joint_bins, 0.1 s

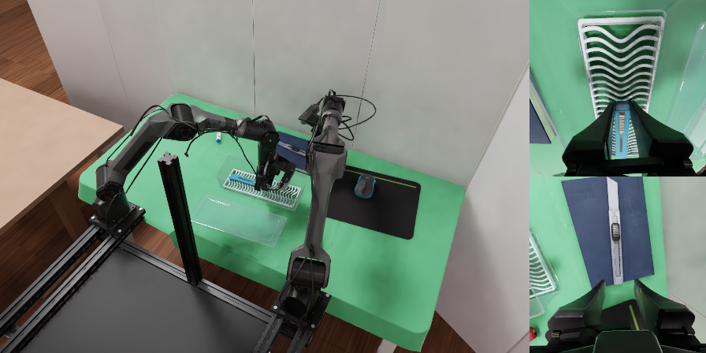R joints 17 140 -127 6 69 -66, 511 -129 77, 15 18 -97, 98 -17 12, 45. L joints -46 136 -106 1 63 38, 322 -33 25, -1 0 -100, -100 -10 1, 23. Camera -523 -464 1054, 62 32 -72, 46 -89 0

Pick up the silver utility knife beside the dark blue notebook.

128 128 132 128 125 128 115 128 128 128 128 128 128 27
